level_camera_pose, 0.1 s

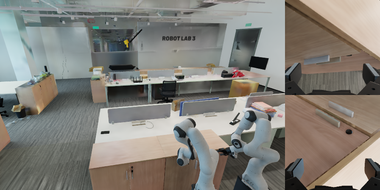R 933 1312 1388, -67 65 37, -73 -67 -14, 85. L 554 1323 1316, 54 52 66, 60 -79 13, 85. Camera 1750, 0 37 93, 100 0 0
R733828597433565537427433486085 L638831579554552566560421513085

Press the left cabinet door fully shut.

R733827596433565536428432486085 L638827578555550567559420512085
